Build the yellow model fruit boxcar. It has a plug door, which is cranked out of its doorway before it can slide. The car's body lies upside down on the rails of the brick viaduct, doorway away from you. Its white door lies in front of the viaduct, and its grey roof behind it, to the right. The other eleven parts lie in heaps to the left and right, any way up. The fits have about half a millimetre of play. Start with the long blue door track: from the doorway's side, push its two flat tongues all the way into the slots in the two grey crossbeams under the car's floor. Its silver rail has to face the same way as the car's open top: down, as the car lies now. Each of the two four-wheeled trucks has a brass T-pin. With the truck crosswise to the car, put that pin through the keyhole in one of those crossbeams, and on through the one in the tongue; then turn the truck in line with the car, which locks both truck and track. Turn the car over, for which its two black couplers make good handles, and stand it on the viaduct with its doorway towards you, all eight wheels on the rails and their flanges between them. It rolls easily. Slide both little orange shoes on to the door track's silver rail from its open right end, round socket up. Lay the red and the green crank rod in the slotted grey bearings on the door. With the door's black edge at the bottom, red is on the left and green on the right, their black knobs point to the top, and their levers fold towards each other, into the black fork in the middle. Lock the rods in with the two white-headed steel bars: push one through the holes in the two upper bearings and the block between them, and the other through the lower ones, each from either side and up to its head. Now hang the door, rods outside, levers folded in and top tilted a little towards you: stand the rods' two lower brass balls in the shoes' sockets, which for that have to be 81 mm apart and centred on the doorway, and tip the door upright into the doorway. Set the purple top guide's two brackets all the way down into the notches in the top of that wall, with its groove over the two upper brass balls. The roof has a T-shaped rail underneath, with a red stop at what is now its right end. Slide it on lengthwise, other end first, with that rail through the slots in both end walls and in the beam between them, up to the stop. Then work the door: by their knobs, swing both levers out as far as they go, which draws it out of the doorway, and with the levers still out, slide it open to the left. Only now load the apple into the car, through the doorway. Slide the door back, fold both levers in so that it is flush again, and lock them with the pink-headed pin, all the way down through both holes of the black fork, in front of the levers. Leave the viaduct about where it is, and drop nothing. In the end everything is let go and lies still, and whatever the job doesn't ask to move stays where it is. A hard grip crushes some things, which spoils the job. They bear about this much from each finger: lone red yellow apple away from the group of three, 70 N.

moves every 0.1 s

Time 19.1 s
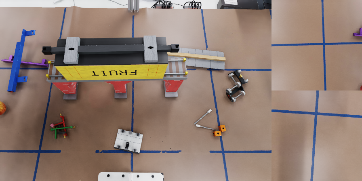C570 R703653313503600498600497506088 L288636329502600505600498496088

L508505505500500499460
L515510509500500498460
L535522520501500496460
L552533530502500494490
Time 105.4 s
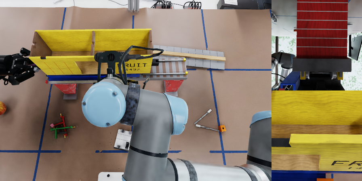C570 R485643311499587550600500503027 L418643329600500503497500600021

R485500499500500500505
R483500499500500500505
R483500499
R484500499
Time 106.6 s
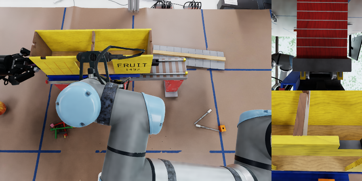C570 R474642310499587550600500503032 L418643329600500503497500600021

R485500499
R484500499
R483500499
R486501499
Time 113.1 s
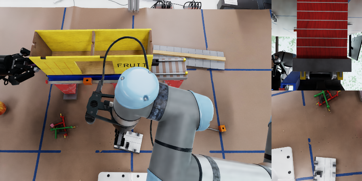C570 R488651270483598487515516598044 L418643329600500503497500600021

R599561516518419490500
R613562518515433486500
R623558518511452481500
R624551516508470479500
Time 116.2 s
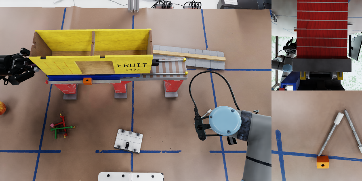C570 R597684278549587507488499599044 L418643329600500503497500600021

R504541501
R509538501
R511532501
R512527501
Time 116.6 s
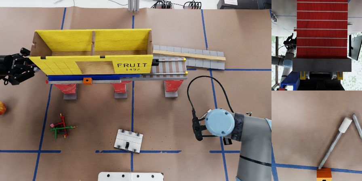C570 R598693279549587507488499599044 L418643329600500503497500600021

R510520501
R508514501
R505509501
R503505501
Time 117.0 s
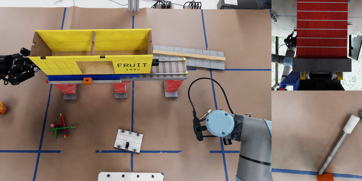C570 R600696279549587507488499599044 L418643329600500503497500600021

R502503501
R501502500
hold
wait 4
R500500500500501499460
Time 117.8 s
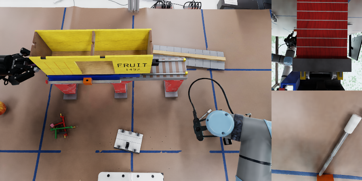C570 R601697279549587507488499599044 L418643329600500503497500600021

R500500500500501499460
R500500500500500499460
hold
R499499501500500500466
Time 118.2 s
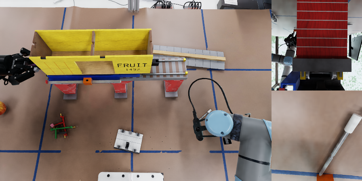C570 R601697279550586507489499599027 L418643329600500503497500600021

R499500501500500500474
R499500500500500500474
R500500500500500500474
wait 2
R500496500
R500492500
R500481500
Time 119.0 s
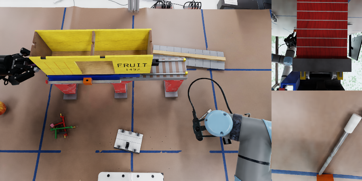C570 R600696279550586507488499599027 L418643329600500503497500600021

R499472501
R486463505500494500490
R473458509500489500490
R450454517500479500490
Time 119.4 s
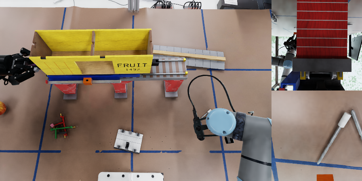C570 R598689280550586509485499599027 L418643329600500503497500600021

R430452523500471501490
R415451528500465500490
R405450530499461500490
R400449532500459500490
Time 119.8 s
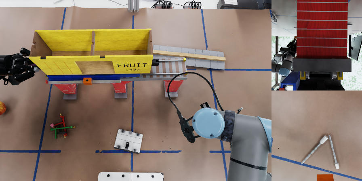C570 R579677286546586521459499591027 L418643329600500503497500600021

R397448532500458500490
R396448533500458500490
R396448533500457500490
R395449533500457500490
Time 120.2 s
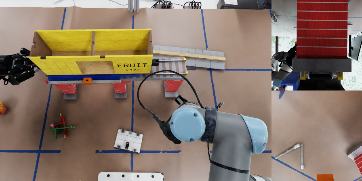C570 R554665295535587536430499571027 L418643329600500503497500600021

R396449532500457499490
R395449532500457499490
R395449532500457500490
R395449533500458500490
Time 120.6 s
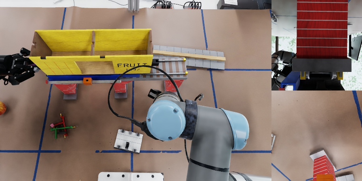C570 R529653302521587545409500541027 L418643329600500503497500600021

R395448533500458500490
R402454531500462500490
R409460529500465500490
R427475524501474500490
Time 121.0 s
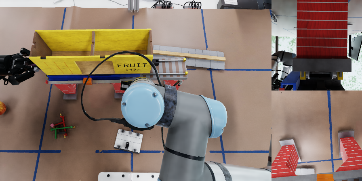C570 R505643310505587549400500510027 L418643329600500503497500600021

R443487519501482500490
R461496514501490500490
R474502510500495500490
R484503506
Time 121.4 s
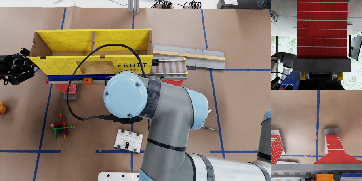C570 R494641314500587550400500499027 L418643329600500503497500600021

R491502504
R495501502
R497500501
hold
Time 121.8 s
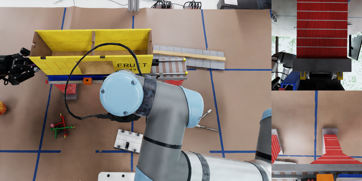C570 R493641314499587550400501498027 L418643329600500503497500600021

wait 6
R499501500499500501490
R498501500
R497501500
R496501500
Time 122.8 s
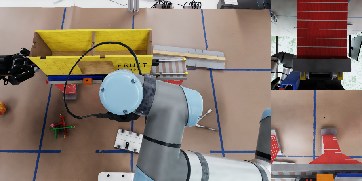C570 R492641314499587549400500498027 L418643329600500503497500600021

R496501500
R495500500
R495500500
R494500499
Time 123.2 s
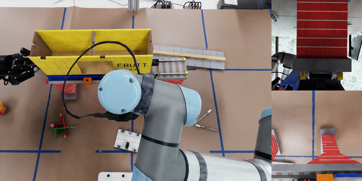C570 R491641315499587549400499498027 L418643329600500503497500600021

R494500499
R492500499
R490500499
R489500499
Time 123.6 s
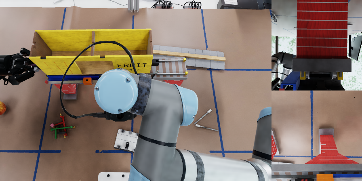C570 R490642315499587549400499498027 L418643329600500503497500600021

R487500499
R486500499500500500514
R486500498500500500505
R486500498500500500505
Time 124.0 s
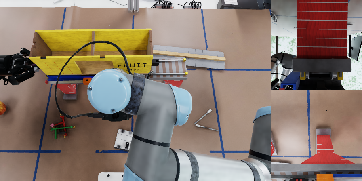C570 R486642315499587549400499498027 L418643329600500503497500600021

R486500498500500500505
R485500499500500500505
R485500499
R484500499
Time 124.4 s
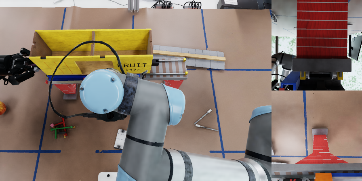C570 R483641315499587549400499498032 L418643329600500503497500600021

R486500498
R487500498
R489501498
R491501498
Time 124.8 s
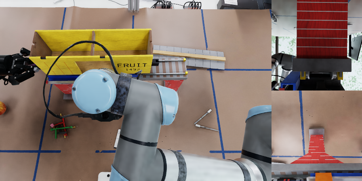C570 R480641314499587549400499498032 L418643329600500503497500600021

R492501499
R494501499
R496500499
R498500499
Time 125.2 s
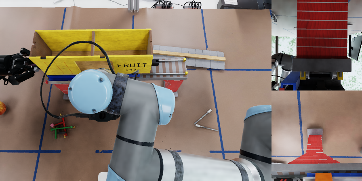C570 R479641314499587549400499498032 L418643329600500503497500600021

hold
hold
hold
hold
R499501499
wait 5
R500500500500500500506 L500500500500500500517
R500500500500500500506 L500500500500500500517
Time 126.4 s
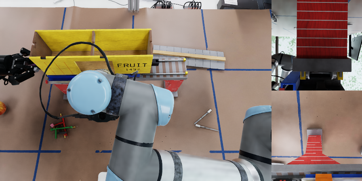C570 R478642314499587549400499498032 L418643329600500503497500600021

R500500500500500500506 L500500500500500500517
R500500500500500500506 L500500500500500500517
R500498499 L498500500500500500510
R500496498 L495500500
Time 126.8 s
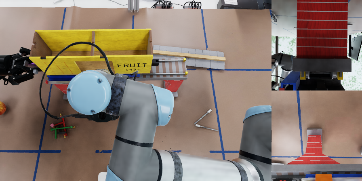C570 R478642314499587549400500498038 L418643329600500503497500600038

R500489494 L485500499
R500483491 L475500499
R500480489 L467504495499497501500
R500480489 L462506490497494502500
